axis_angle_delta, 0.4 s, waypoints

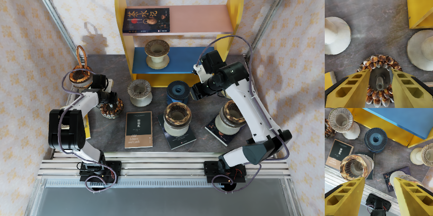R 271 -174 282, 35 16 -92, 43 -90 0, 56. L 370 293 76, 49 -2 -87, -3 -100 0, 38. Camera -177 -13 949, 48 1 -87, 0 -100 -1

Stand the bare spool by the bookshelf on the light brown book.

right position: 0.0 -0.1 0.0; rotation: 0.16 0.61 0.78 0.7; gripper: 5.6
left position: -3.4 0.0 0.8; rotation: 0.04 1.00 0.07 5.9; gripper: 6.6
